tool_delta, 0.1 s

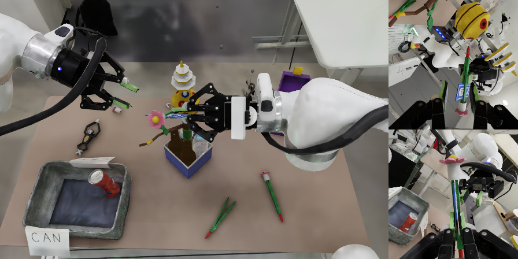R -38 509 348, -100 8 4, -2 -69 72, 9. L -147 508 392, 89 37 -26, 45 -66 61, 39. Camera 952, 0 86 51, 100 0 0

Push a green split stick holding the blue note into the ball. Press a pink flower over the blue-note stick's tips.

R502504505498502499491 L524504502503488487499
